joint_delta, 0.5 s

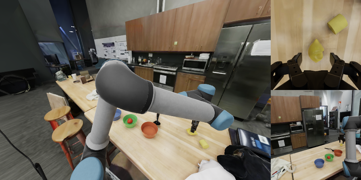R joints -228 -68 92 -115 -90 49, 517 -367 68, 0 0 -100, -99 11 0, 62. Camera -36 -260 576, 77 46 -44, 50 -87 -5

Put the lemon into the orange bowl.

R500520525456500506499
